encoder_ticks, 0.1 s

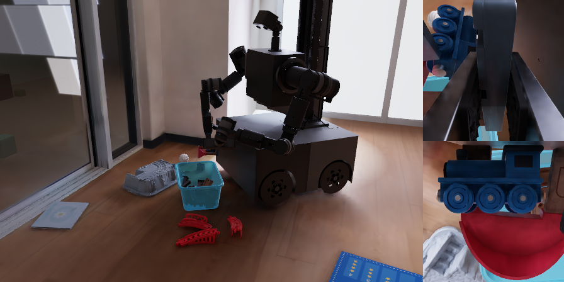R joints 152 -104 22 72 59 -106 93, 328 -80 269, -7 2 -100, 27 96 0, 80. L joints -110 -88 139 -85 -70 67 70, 305 -7 255, -26 -84 -48, -95 31 -3, 11. Camera 944 1683 950, -32 -88 -34, -94 34 0
3779,861,2295,2870,2717,846,3108,80,802,1044,3624,1078,1246,2811,2840,11

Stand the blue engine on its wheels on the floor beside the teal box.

3765,866,2285,2867,2706,862,3106,80,802,1044,3624,1078,1246,2811,2840,0
